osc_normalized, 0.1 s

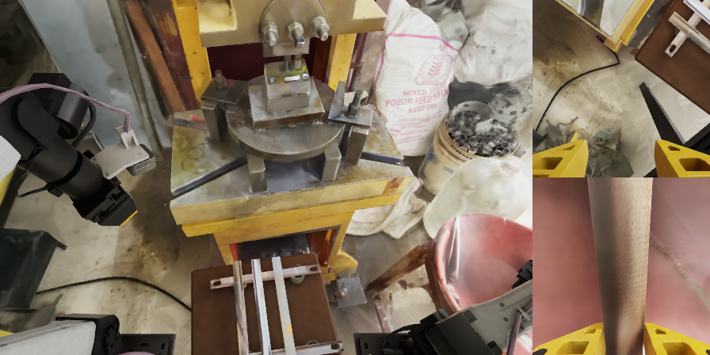R 146 -659 529, -14 -10 -98, -82 -55 17, 21. L 213 244 896, 14 -14 -98, -71 -70 0, 39. Camera -59 -19 1347, 58 2 -81, 0 -100 -2

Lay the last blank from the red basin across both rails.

[0.006, -0.016, 0.024, -0.015, -0.006, 0.000, 1.00, 0.000, 0.000, 0.000, 0.000, 0.000, 0.000, 0.14]
